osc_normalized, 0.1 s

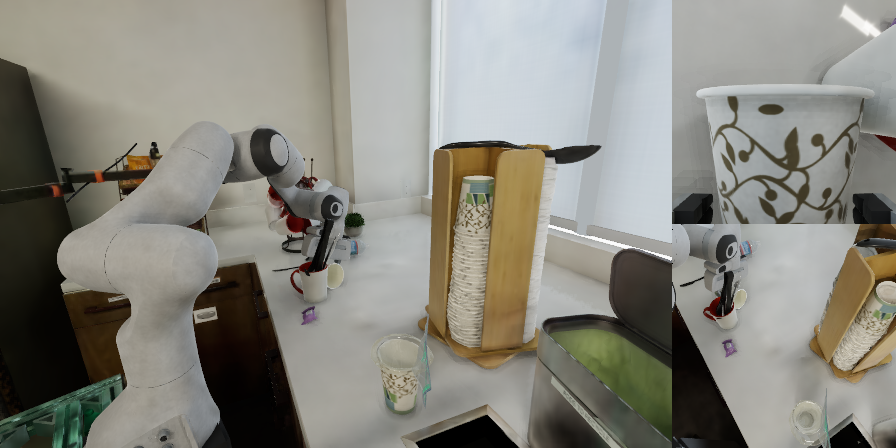R 550 347 52, -36 -9 -93, -93 -5 36, 78. Camera -19 -571 519, 54 79 -27, 81 -58 -6

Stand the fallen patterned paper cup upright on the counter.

[0.001, -0.008, -0.018, 0.000, 0.000, 0.000, -0.99]
